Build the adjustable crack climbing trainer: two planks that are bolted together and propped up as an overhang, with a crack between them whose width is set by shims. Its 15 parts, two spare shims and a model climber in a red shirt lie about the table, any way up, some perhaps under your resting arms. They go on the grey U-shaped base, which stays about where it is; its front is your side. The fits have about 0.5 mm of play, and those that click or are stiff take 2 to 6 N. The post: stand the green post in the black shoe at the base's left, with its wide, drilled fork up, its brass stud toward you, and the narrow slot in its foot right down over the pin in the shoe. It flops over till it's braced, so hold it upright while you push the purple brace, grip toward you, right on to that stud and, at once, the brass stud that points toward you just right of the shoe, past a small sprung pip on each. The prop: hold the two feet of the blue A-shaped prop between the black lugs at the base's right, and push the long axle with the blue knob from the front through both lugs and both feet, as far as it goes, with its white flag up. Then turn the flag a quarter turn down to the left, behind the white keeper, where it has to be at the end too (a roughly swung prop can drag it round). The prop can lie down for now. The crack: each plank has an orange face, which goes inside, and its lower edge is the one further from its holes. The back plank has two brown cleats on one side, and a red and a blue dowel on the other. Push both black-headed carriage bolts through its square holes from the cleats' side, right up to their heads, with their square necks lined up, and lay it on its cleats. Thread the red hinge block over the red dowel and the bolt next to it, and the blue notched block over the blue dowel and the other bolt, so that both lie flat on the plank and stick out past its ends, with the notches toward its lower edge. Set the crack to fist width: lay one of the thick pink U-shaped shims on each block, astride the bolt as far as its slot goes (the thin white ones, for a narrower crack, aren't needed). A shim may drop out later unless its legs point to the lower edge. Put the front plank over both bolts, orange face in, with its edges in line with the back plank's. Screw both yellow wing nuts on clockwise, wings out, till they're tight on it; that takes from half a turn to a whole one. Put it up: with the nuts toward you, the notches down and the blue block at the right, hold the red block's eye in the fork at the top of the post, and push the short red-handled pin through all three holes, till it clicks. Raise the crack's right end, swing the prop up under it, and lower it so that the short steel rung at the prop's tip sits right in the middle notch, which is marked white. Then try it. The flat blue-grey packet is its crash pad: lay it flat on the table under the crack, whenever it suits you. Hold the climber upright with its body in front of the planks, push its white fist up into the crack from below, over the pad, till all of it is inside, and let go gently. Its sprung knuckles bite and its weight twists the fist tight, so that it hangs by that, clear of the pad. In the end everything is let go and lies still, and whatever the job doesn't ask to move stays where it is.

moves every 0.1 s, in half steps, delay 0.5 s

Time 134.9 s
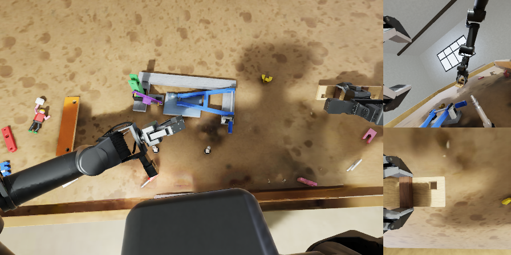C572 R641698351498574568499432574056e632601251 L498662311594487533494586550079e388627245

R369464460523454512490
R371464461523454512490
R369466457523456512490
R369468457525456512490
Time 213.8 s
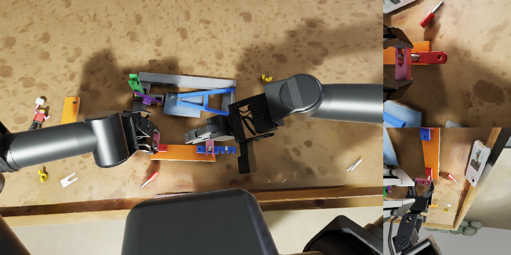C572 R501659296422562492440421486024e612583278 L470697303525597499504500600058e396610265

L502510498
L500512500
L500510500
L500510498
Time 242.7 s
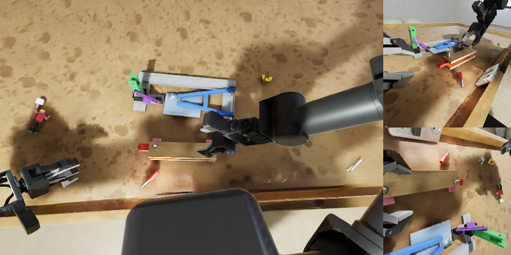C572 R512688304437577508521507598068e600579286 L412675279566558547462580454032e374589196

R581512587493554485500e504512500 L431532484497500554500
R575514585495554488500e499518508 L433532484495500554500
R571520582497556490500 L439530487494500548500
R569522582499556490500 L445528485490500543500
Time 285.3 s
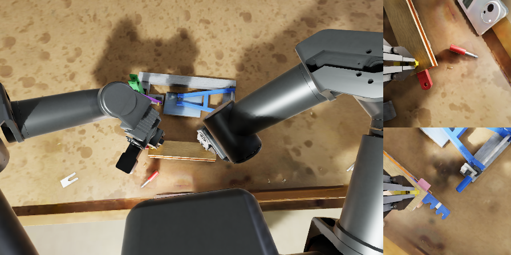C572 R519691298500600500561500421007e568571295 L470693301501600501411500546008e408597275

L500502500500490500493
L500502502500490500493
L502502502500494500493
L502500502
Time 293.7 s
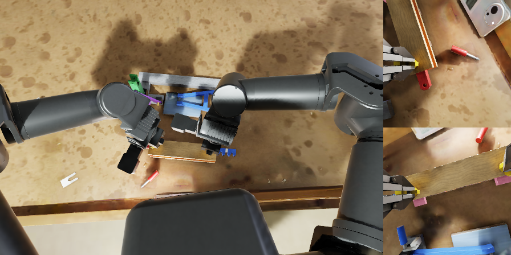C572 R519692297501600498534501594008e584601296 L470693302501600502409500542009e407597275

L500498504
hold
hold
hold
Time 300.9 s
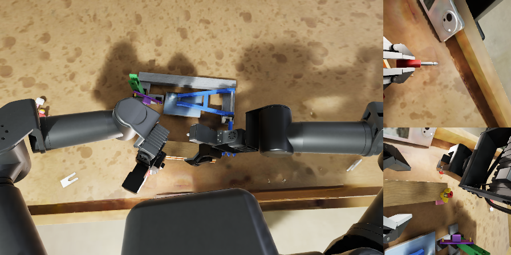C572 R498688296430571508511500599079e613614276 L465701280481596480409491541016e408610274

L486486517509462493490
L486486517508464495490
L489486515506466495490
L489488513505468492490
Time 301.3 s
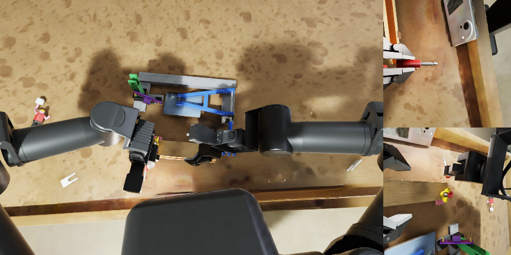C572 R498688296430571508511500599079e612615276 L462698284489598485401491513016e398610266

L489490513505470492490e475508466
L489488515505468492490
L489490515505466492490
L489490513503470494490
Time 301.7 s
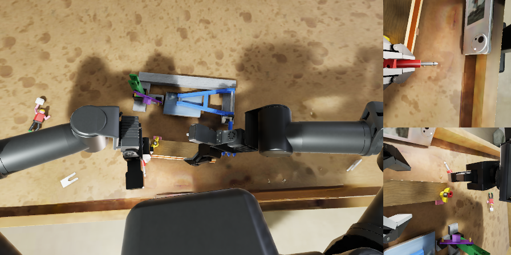C572 R497688296430571508511499599079e612615276 L459694288498599490401496483016e391610258

L489492511503476494490
L491490513503472492490
L489490515501468492490
L489490515501472492490
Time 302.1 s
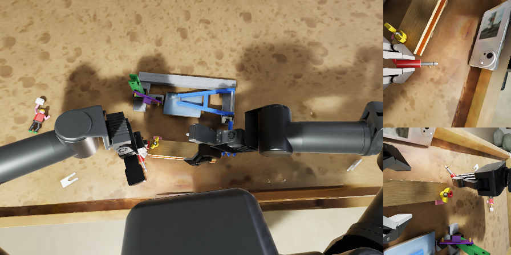C572 R497688296430571508511499599079e612615276 L457692291504600493407502464016e386610253

L491492511503476494490
L491492513503474494490
L491490513501472490490
L489490515499474492490
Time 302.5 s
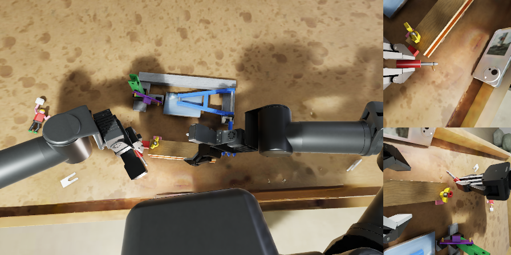C572 R497688296430571508511499599079e612615276 L455690294510599497417507445016e383610248

L489492513499474494490
L491492515501474492490e494508481
L489492513501474490490e492508479
L489494511499472490490
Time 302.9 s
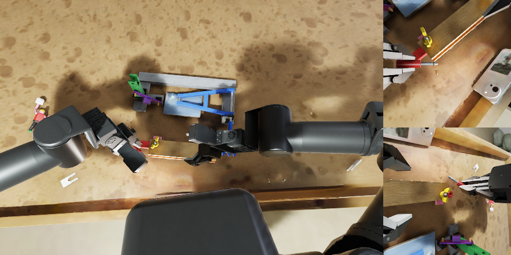C572 R497688296430571508511499599079e612615276 L453688298517599501432513428016e381609244

L489494513497472492490
L491492513497476492490
L491492513499478492490
L487494515499474490490
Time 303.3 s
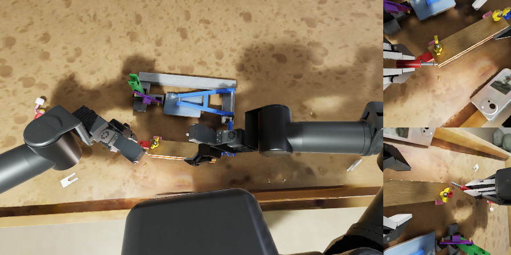C572 R497688296430571508511499599079e612615276 L451687300522598504445515418016e380610241

L486492517497470490490
L489492515497474492490
L491494513497478492490
L489494515495476490490
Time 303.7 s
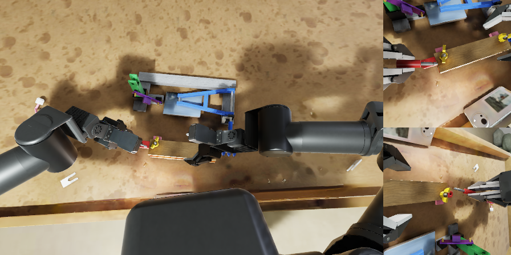C572 R497688296430571508511499599079e612615276 L450685303527596506462517409016e379610238

L484492517495472488490
L486494517497474490490
L487496513497478494490
L489494513495476490490
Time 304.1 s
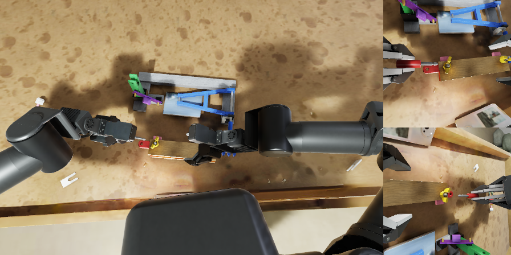C572 R497688296430571508511499599079e612615276 L448684306533594510482517403016e378609236

L486492517493470487490
L484494517493472489490
L489494515495478490490e501510494
L486494517493476487490e501512494
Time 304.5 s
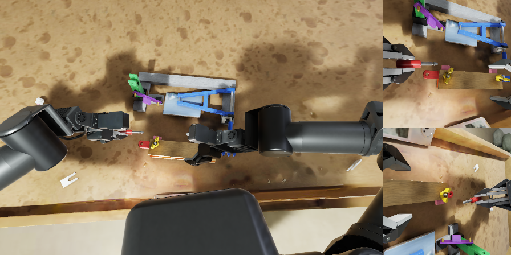C572 R497688296430571508511499599079e612615276 L446682309538592513501514401016e377609235

L486496517491472485490
L486496517491472487490
L487496515491474487490
L486496517491474485490
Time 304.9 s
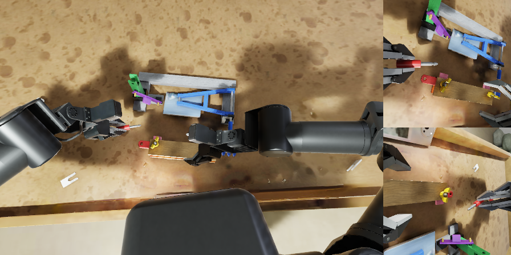C572 R497688296430571508511499599079e612615276 L443680312544588517522508403016e377609234

L484496517489472485490
L484496517487470483490
L484496519487470483490
L484496519487472483490
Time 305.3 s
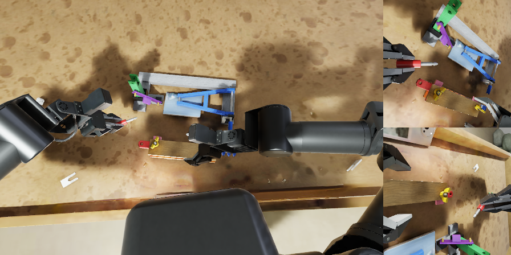C572 R497688296430571508511499599079e612615276 L442680315549585520539499408016e377610233

L486496519487472483490
L486498519486470481490
L486498517484470479490
L484498519482470476490
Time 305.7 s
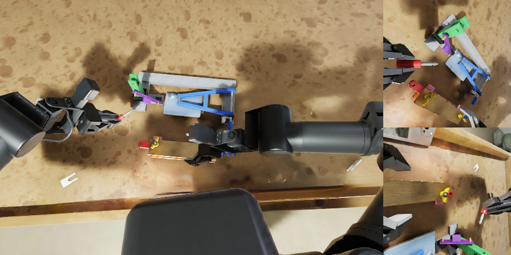C572 R497688296430571508511499599079e612615276 L439678318555580524556486419016e377611233

L484498519480468476490
L486502517482470478490
L489502515484476481490e506520503
L491502509487484487490e506518503
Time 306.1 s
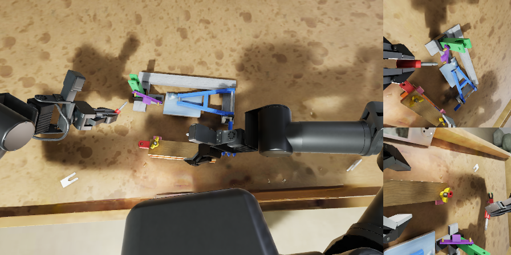C572 R497688296430571508511499599079e612615276 L437677322560575528569469434016e377612233

L495502506491488489490
L498502502497494494490
hold
hold
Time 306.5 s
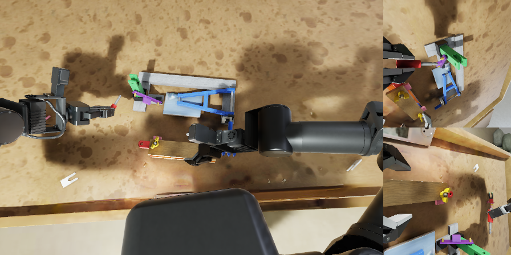C572 R497688296430571508511499599079e612615276 L434677326566567532574448458016e378614234

hold
hold
hold
hold
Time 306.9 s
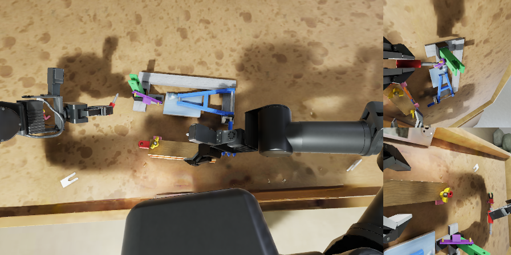C572 R497688296430571508511499599079e612615276 L433677326568565533573443464016e379616234

R494512499500498500500
R488526501
R484536499
R482540498498500502500
R484536499
R490532499
R490526499
R490524499
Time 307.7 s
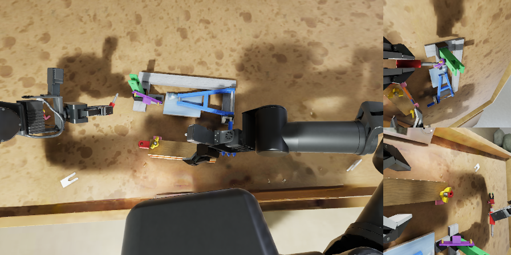C572 R496691297430571508510499599079e610616277 L433677327568565534573443463016e379616234

R494514497
R500504498
R500500500500500500462
R500500500500500500462
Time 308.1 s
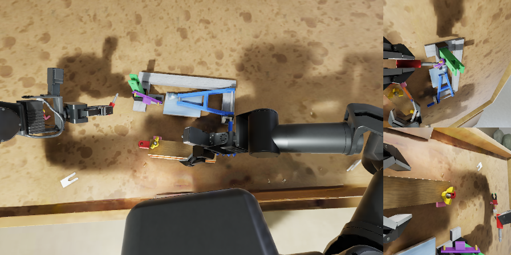C572 R492698297430571507510500599079e607621279 L433677327568565534573443463016e379616234

R500500500500500500472
R500500500500498500486
R500500500500498500486
R500500500500500500486
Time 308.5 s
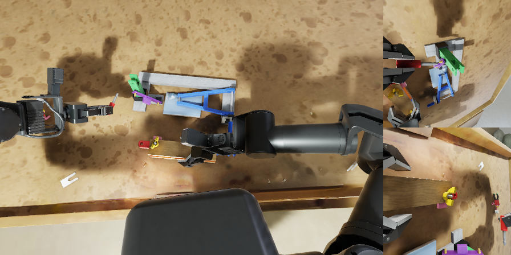C572 R492700297430571507510500599074e606622279 L433677327568565534573443463016e379616234

hold
hold
hold
hold
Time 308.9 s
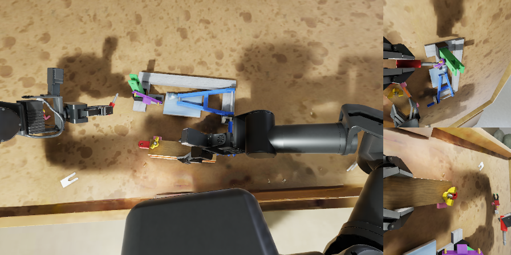C572 R492700297430571507510500600056e606622279 L433677327568565534573443463016e379616234

R500486500
R500472500
R499458506508498501490
R497452514516496501490
R494442524526492500490
R491436531536490501490
R486422547544488498490
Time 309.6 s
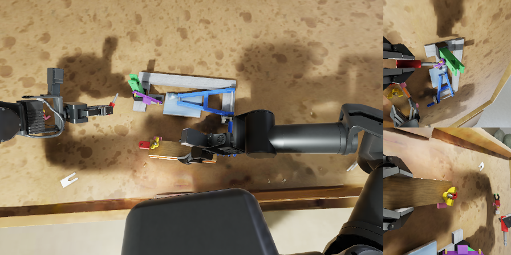C572 R492699296430572506510501600056e606621279 L433677327568565534573443463016e379616234

R487416553549486494490
R483418555547486496490
R484428551541488495490
R488442543535492493490
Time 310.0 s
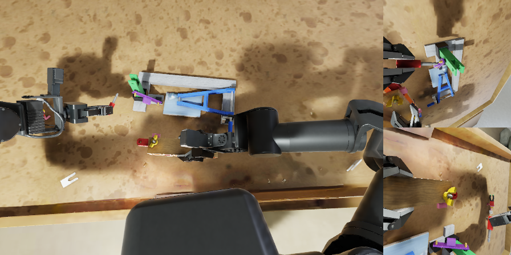C572 R492689300430570515505483598056e607616280 L433677327568565534573443463016e379616234

R487448537531492495490
R487456533526492496490
R489462531523494494490
R492466527521496494490
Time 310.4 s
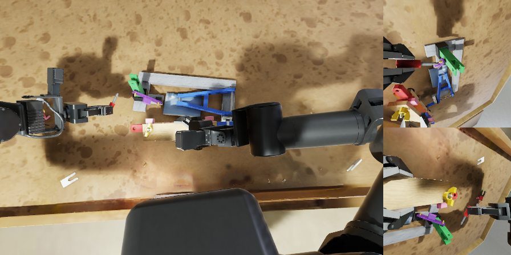C572 R490675311432566531495454589056e606609283 L433677327568565534573443463016e379616234

R490466523520494496490
R492466525521494494490
R492466527521496494490
R489466529523496494490
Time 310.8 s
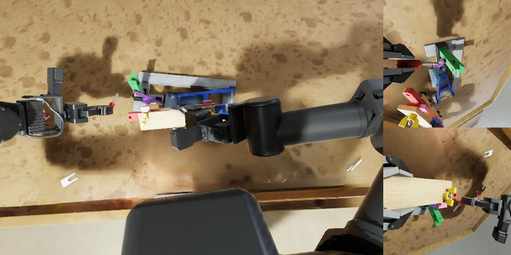C572 R488668317433563539489440579056e604604286 L433677327568565534573443463016e379616234

R489468529523494494490
R491468529523494492490
R493468532523496492490
R491466537525496490490
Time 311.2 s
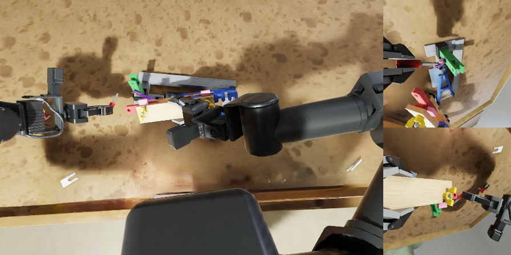C572 R487663322435561545484431570056e601601288 L433677327568565534573443463016e379616234

R490464541529496486490
R490460547534496483490
R488460549538494481490
R487464553542496478490
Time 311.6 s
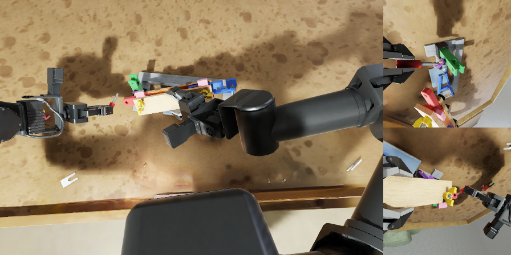C572 R486658327437557552477422558056e598596290 L433677327568565534573443463016e379616234

R489470553542496474490
R488482541536496477490
R493492532530498481490
R496500518521498486490
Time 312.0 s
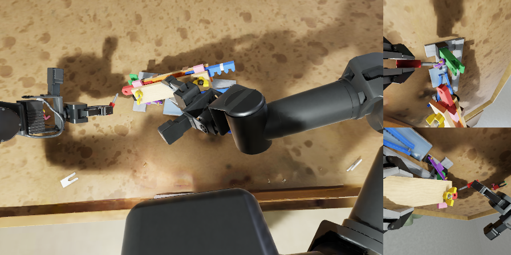C572 R484652336441552562467415540056e591590293 L433677327568565534573443463016e379616234

R495500512515500491490
R497496508508500497490
R496492504
R498492504
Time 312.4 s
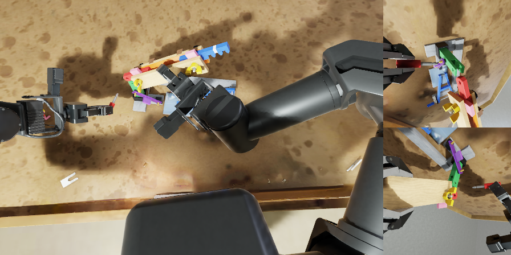C572 R483649344448544573451414517056e581583296 L433677327568565534573443463016e379616234

R497490506
R497490506
R498490504
R498488504
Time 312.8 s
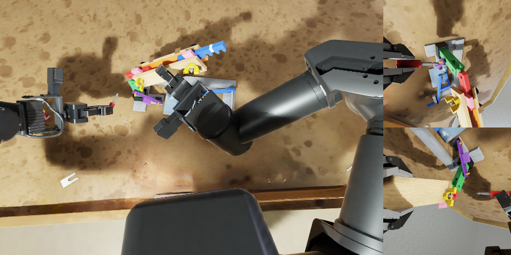C572 R483651346450542576446417510056e575582297 L433677327568565534573443463016e379616234

R498488504
R498490504
R498490504
R498490504
R498490504
R498490504
R500492504
R500492504
R500494502
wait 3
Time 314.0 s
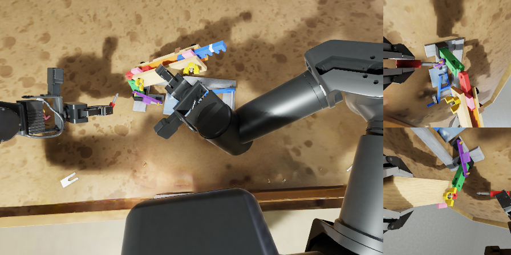C572 R482650346450541576446416509056e575582297 L433677327568565534573443463016e379616234

R502502502504500500490
R504506502
R504514498502498498490
R500514498
R498514498
R498514500
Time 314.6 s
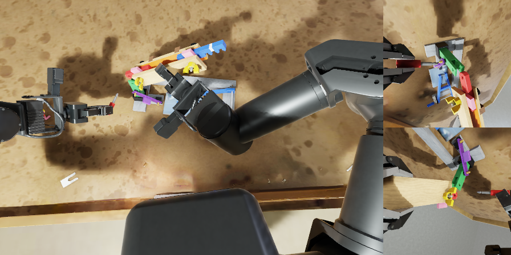C572 R482649346449540576446416508056e575582297 L433677327568565534573443463016e379616234

R500514500
R500512500
R500514498
R500514498
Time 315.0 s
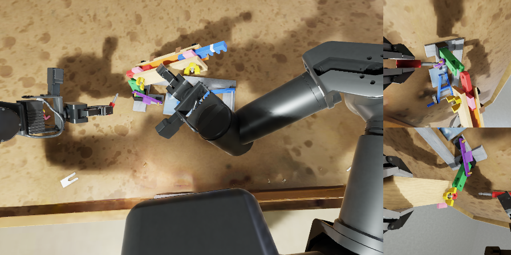C572 R483651347449539577446416506056e575583297 L433677327568565534573443463016e379616234

R500514498
R500512500
R500512500
R500514500
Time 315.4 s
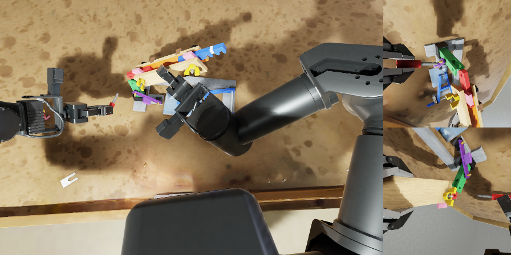C572 R483653347449539577446416506056e575584297 L433677327568565534573443463016e379616234

R500514500
R500514500
R500512500
R500512500
